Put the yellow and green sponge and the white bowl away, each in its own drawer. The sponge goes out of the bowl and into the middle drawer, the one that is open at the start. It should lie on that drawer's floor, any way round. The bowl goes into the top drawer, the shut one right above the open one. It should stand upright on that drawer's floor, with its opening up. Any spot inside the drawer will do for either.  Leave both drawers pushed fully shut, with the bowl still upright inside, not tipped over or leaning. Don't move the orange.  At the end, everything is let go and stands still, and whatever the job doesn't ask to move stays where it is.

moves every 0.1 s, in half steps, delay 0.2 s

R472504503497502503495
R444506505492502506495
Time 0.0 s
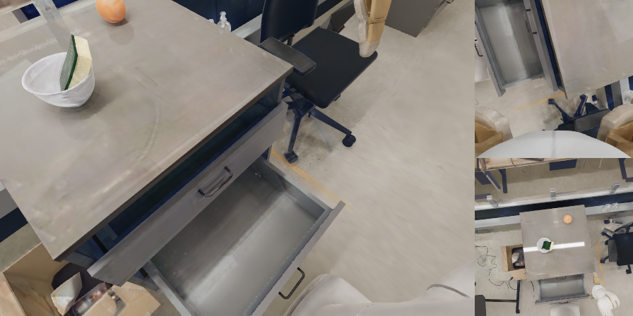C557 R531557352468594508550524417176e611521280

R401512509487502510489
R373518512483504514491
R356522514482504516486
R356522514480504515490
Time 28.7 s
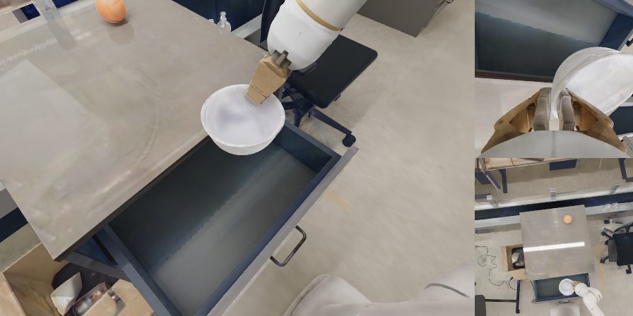C557 R509586331456589494538525589002e612521276

R509632495
R505632497
R505634497
R505634497
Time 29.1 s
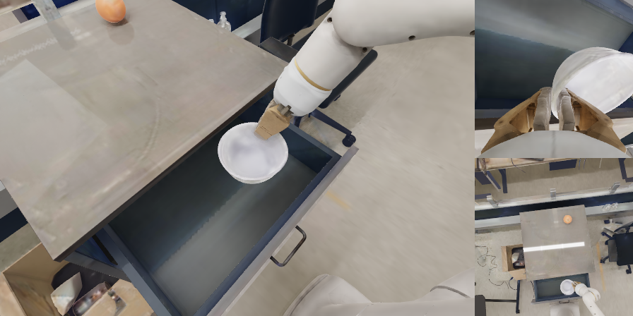C557 R510608331456589494538525589002e612521277

R507634495
R505618494
R505600494
R504572495
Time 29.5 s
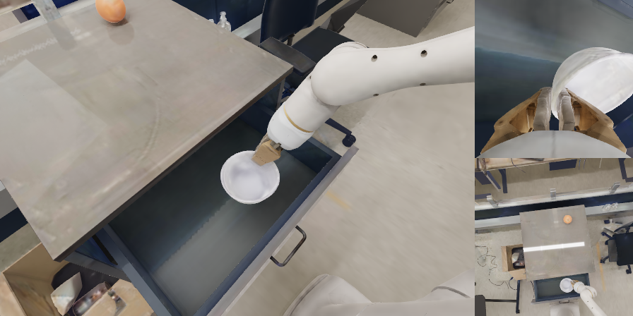C557 R510633331456590494538525589002e607523286

R504554493
R502542494
R501540493
R499526494498498499540
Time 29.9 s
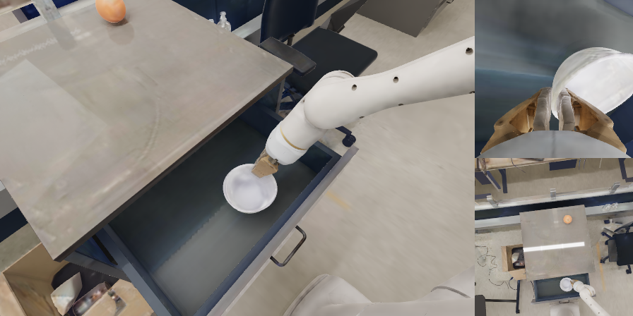C557 R511644331456590494538525589002e604526292

R501512496498498499540
R501506496500500500528
R501506496500500500509
R504506495
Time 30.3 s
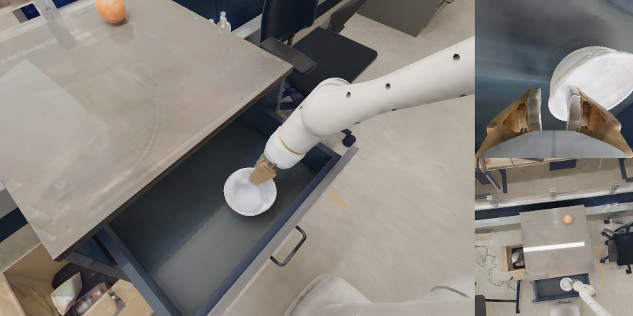C557 R510647331456590494538525589040e603526294

R503504497
R503504497
R504504495
R504504495
R504504498
R504504498
R504504498
R504504498
R504504498
R501504498
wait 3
R506476499
R513450500
R518408507
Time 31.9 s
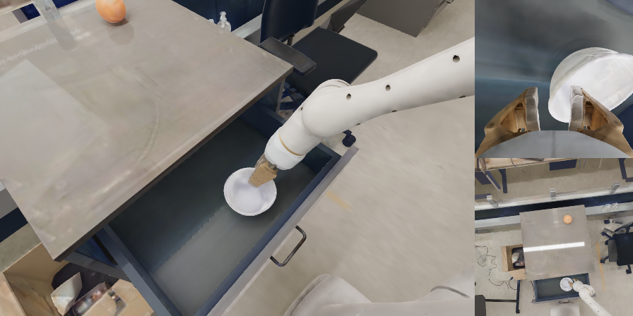C557 R512647330457590492538525589041e605526292

R525384508
R555386506502506504491
R583402503501510506491
R613442498498514506485
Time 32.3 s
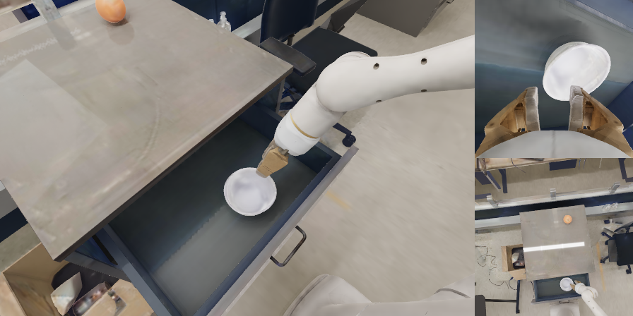C557 R518627329457590492537526589038e612523279

R629476492498516509489
R641498489496518507484
R642500488495520506489
R637506488495520506488
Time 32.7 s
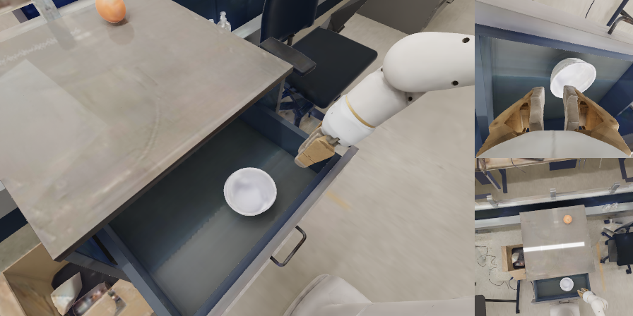C557 R542621327451587493543531585019e621520260

R632510487495518506493
R599546491496514505491
R565580497497512503495
R523588503497506500500
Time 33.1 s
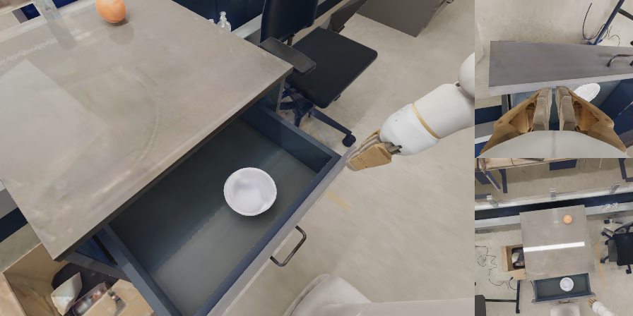C557 R568627325447585497551535579000e625521251

R494578511
R475546518
R468520523
R454502540500500503500
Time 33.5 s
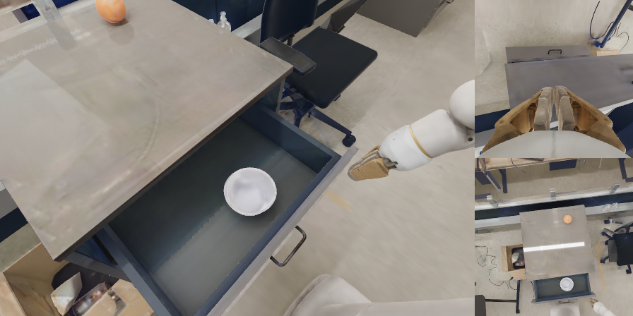C557 R568639327447585497552535577000e626522257

R446500549502500504500
R428496568506500505500
R419496573506500505500
R416496576506500505500
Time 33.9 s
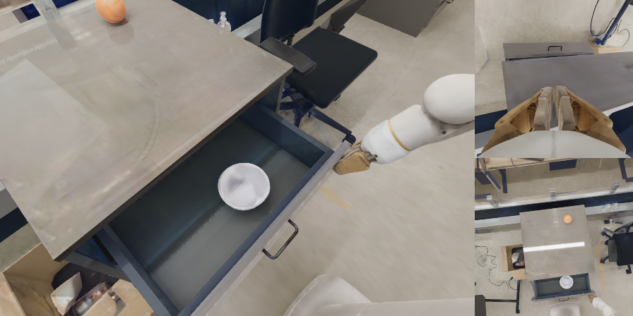C557 R557640337446584498552535578000e624524270

R416496576506498505500
R415496575506498505500
R415496575506500505500
R416496573506500505500
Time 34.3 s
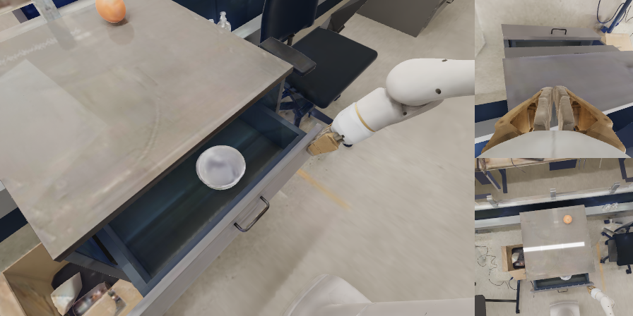C557 R541640352444583501551534579000e619527285

R419496570506500505500
R436496556
R450496542
R469498529
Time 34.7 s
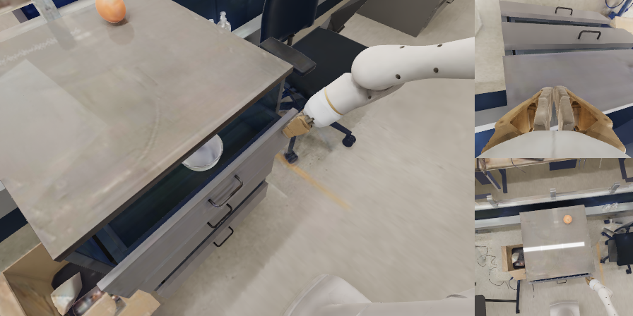C557 R528639363442581504550533580000e613530295

R475500521
R484498513
R492498506
R497498503
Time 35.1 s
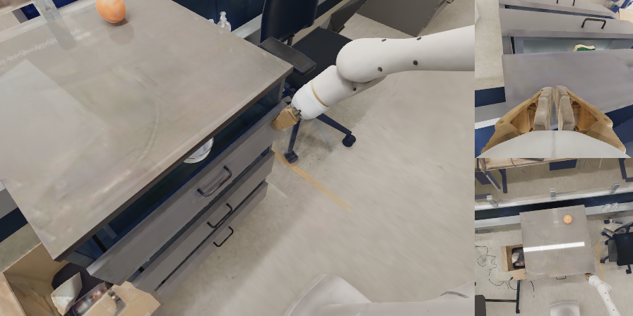C557 R524640367442581503550533580000e610531300

R499498504
R499498504
R497498503
R497498503
R499498504
R499498504
R499498504
R499496504
R499496504
R497498503
R497498503
R499496504
R499496504
R497498503
R497498503
R499496504
R499496504
R499498504
R497498503
R497496503
R497496503
R499496504
R495496506
R491496511
R487496513
R484496516
R500500500500500500500
